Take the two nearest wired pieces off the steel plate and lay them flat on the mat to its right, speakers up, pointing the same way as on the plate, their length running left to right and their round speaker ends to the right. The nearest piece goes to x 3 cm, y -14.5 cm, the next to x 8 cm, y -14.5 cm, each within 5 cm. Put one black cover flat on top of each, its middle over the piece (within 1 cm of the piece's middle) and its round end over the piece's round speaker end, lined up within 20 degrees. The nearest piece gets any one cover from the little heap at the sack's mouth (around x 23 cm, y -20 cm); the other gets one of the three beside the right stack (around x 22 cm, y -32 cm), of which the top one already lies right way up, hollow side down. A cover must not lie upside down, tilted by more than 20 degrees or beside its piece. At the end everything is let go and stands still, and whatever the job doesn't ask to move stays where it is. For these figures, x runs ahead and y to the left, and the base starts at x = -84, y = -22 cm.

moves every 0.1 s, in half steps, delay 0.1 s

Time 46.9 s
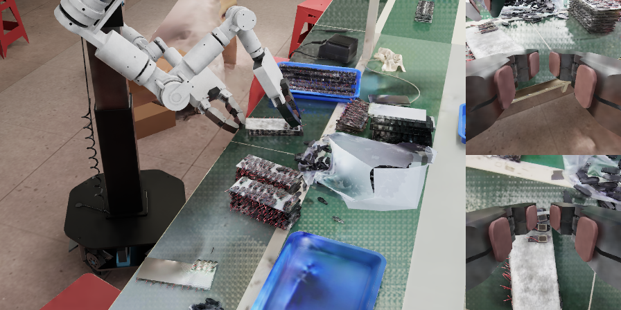C534 R555768703550587493483502402030e447714664 L503773702566546441432503426025e374728828 E500528

hold
hold
hold
hold
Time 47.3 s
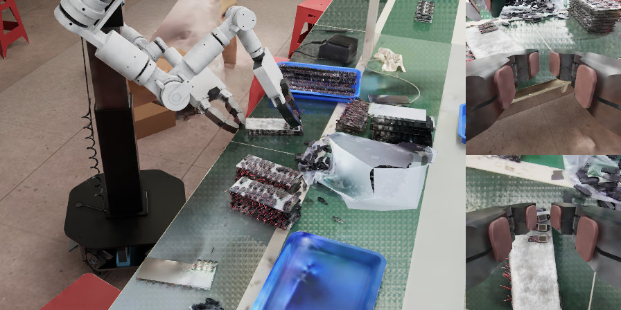C534 R555768703550587493483502402031e447714664 L503773702566546441432503426026e374728828 E500528

hold
hold
hold
hold
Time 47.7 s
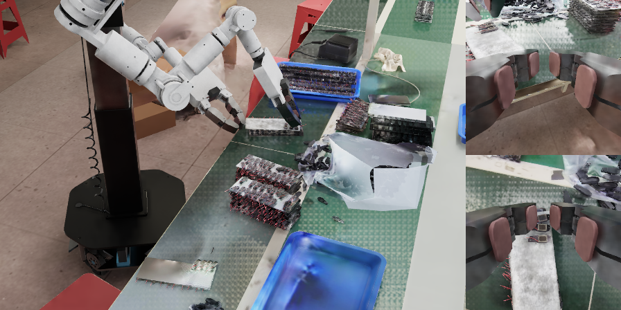C534 R555768703550587493483502402030e447714664 L503773702566546441432503426026e374728828 E500528

hold
hold
hold
hold
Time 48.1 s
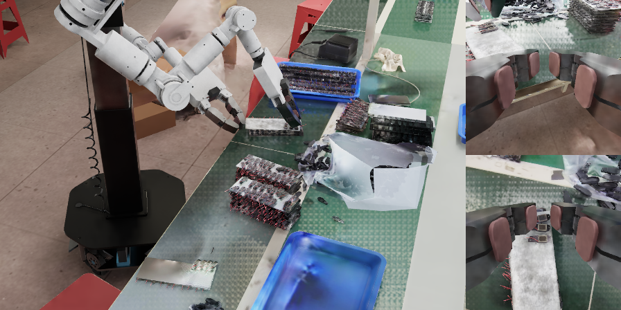C534 R555768703550587493483502402031e447714664 L503773702566546441432503426026e374728828 E500528

hold
hold
hold
hold
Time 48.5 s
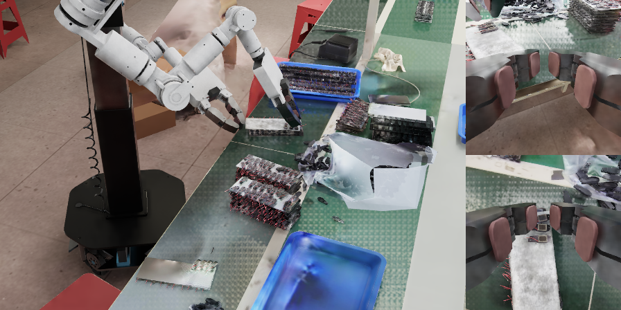C534 R555768703550587493483502402030e447714664 L503773702566546441432503426026e374728828 E500528

hold
hold
hold
hold
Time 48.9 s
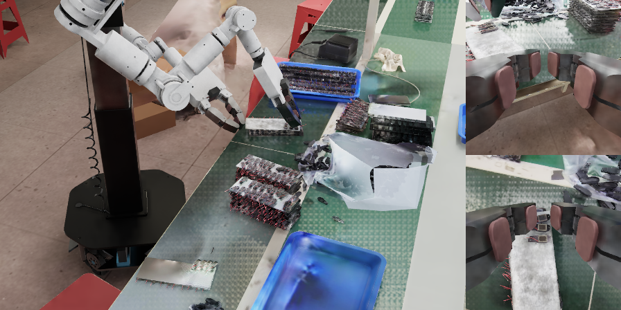C534 R555768703550587493483502402031e447714664 L503773702566546441432503426025e374728828 E500528

hold
hold
hold
hold
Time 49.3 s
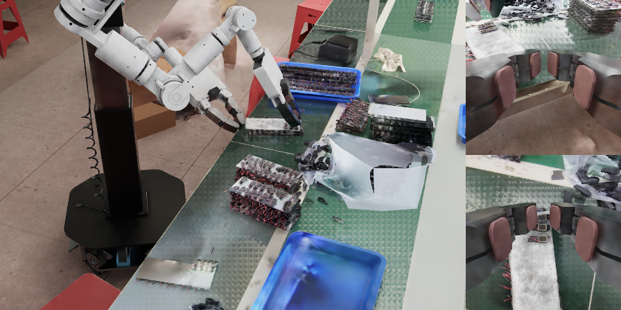C534 R555768703550587493483502402030e447714664 L503773702566546441432503426024e374728828 E500528

hold
hold
hold
hold
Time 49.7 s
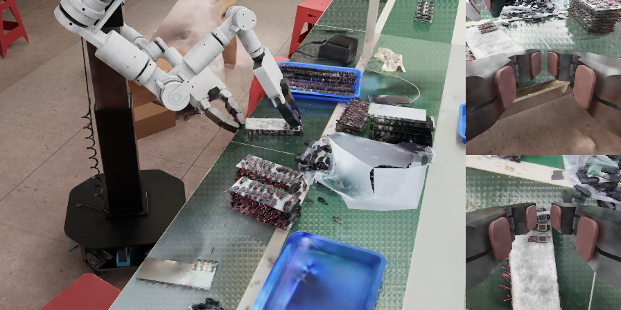C534 R555768703550587493483502402031e447714664 L503773702566546441432503426024e374728828 E500528

hold
hold
hold
hold
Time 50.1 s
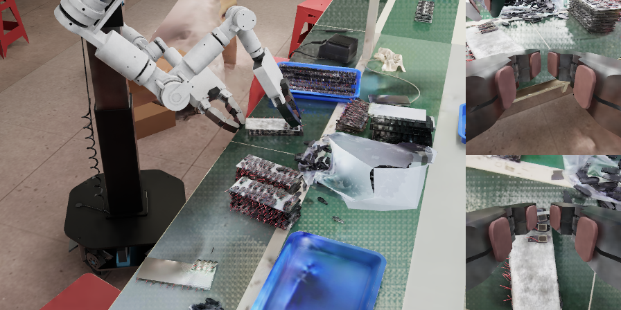C534 R555768703550587493483502402030e447714664 L503773702566546441432503426023e374728828 E500528

hold
hold
hold
hold
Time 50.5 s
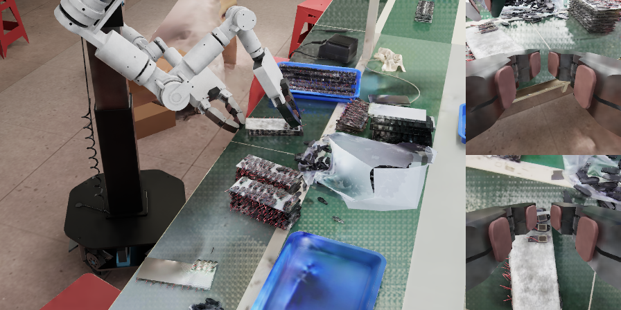C534 R555768703550587493483502402031e447714664 L503773702566546441432503426023e374728828 E500528

hold
hold
hold
hold
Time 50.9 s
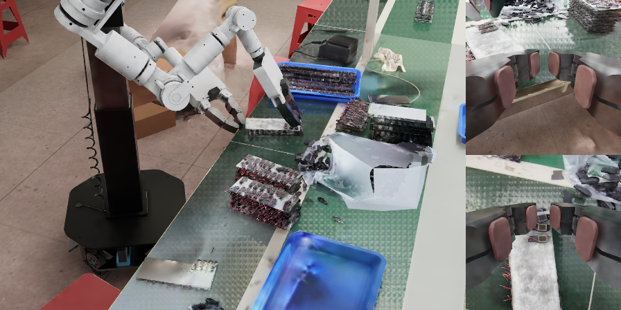C534 R555768703550587493483502402030e447714664 L503773702566546441432503426024e374728828 E500528

hold
hold
hold
hold
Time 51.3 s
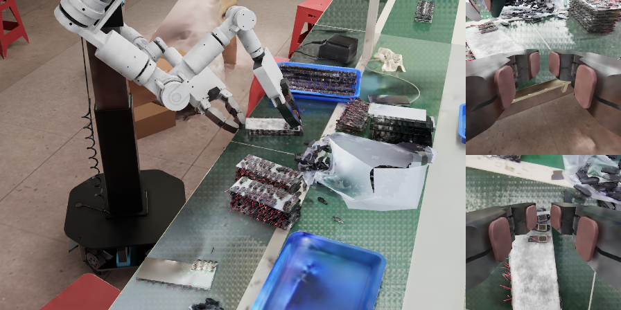C534 R555768703550587493483502402031e447714664 L503773702566546441432503426024e374728828 E500528

hold
hold
hold
hold
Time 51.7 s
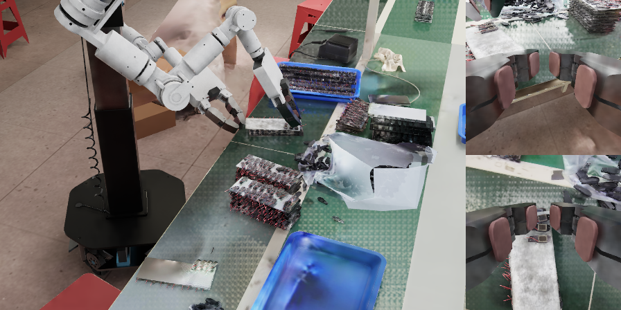C534 R555768703550587493483502402030e447714664 L503773702566546441432503426025e374728828 E500528

hold
hold
hold
hold
